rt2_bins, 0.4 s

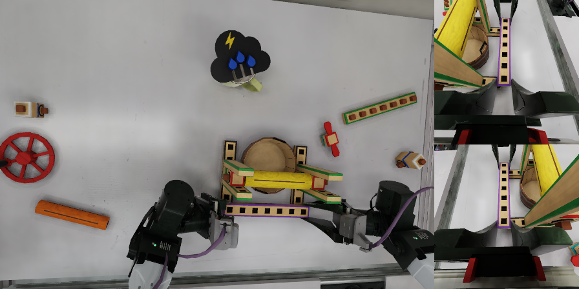R 250 -141 49, 2 93 -37, 100 -3 -2, 31. L 257 68 47, -4 -94 -35, -100 3 2, 31. Camera 449 208 702, -5 -17 -98, 4 -99 16

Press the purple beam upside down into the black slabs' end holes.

0 137 128 127 128 127 127 198 137 128 127 128 129 128 196
